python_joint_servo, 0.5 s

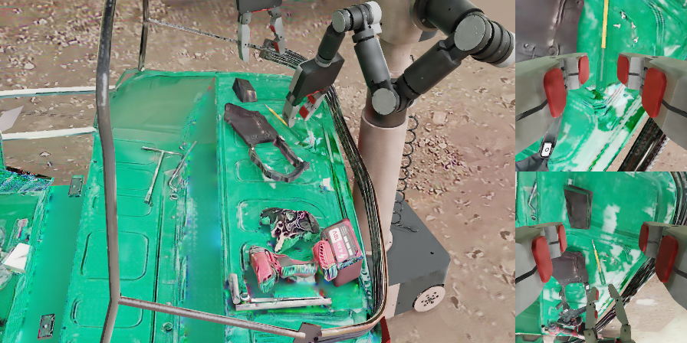R joints -34 98 -128 105 56 -133 -14, 364 -198 138, 1 21 -98, -100 -1 -1, 106. L joints -122 -110 152 -108 -23 117 -5, 353 50 50, 13 -32 -94, -97 -24 -5, 44. Camera 1106 1626 1344, -28 -70 -65, -93 37 0
right.servo_j([-0.600, 1.702, -2.228, 1.841, 0.972, -2.324, -0.243])
right.gripper.move(0.106)
left.servo_j([-2.126, -1.918, 2.650, -1.892, -0.400, 2.046, -0.088])
left.gripper.move(0.044)

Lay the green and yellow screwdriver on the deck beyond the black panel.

left.servo_j([-2.087, -1.888, 2.663, -1.782, -0.374, 1.906, -0.003])
